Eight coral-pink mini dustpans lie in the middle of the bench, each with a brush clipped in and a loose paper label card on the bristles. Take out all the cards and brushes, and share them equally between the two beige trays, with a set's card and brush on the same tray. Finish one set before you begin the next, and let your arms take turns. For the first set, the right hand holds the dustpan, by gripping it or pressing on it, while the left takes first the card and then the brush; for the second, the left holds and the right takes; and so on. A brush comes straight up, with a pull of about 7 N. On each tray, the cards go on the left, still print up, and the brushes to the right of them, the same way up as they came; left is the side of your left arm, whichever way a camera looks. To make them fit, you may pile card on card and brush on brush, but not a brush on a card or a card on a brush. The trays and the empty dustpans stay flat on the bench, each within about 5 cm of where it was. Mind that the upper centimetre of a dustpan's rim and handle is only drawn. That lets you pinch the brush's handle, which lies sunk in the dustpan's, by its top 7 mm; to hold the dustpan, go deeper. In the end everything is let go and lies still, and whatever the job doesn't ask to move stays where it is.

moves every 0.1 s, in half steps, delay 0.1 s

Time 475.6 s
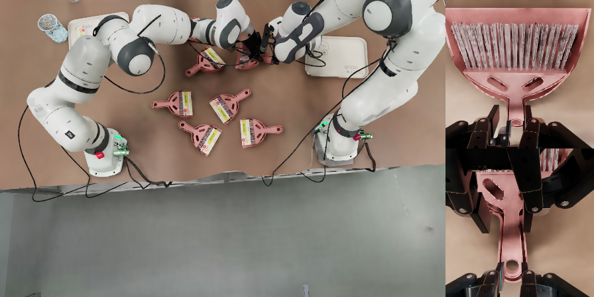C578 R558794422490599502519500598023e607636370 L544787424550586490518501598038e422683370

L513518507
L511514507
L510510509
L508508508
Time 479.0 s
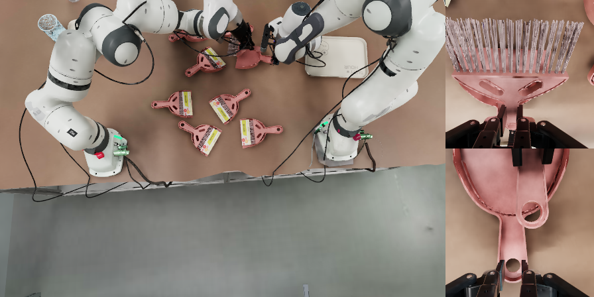C578 R558794422489599502519500598024e607636370 L527779434550586494514499599017e413670372

R500496502500500500520 L388484486498500500490
R499496504500500500520 L390484486498500500490
R499482504500500500512 L389482490498498500490
R499470504 L391482491
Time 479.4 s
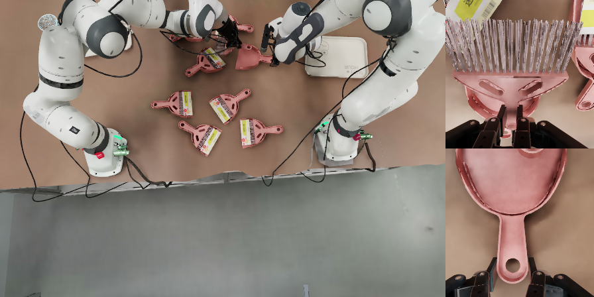C578 R558794422489599501519500598043e607636370 L515779436549587494511500599017e406663373

R499456504 L393482491498498500490
R483440510500504500500 L393482491
R469426517500510502500 L393482491500498498490
R455420522501514502500 L395482492
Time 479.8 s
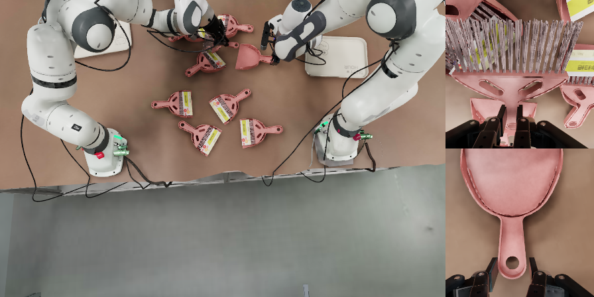C578 R557789423490599501519501598044e608634367 L500779438549587495508501600017e399657373

R437438529501520504507 L395482492500498498490
R423460534499526504507 L397482492
R414480538499528504505 L399482493500498498490
R411496543497530503500 L399482493500498498490
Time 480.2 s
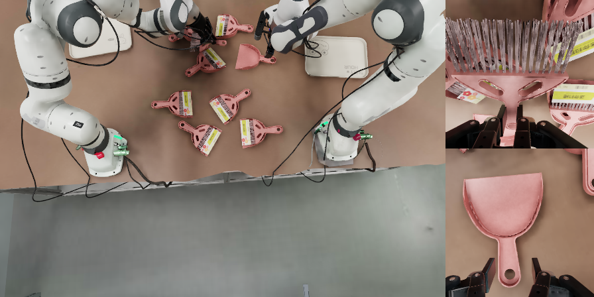C578 R548780427488599503527500596051e609632363 L485779441549587496505501600017e392653372

R409508549497530503500 L399482493500498498490
R410516553497530503500 L401482493500498498490
R411518558498530501500 L403482494500498498490
R408520559498530501500 L403482494
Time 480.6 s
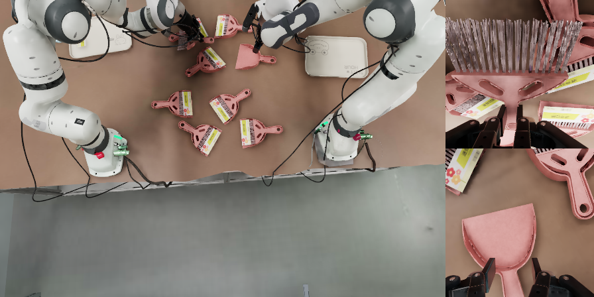C578 R535778432485599504541502591051e605635367 L470779444548588498502501600017e385649372

R408518559498530501500 L405482492500500498490
R408518559498528501500 L405480490500500498490
R408518559498528501500 L408480489499500498490
R410518560498528501500 L408480489499500498490
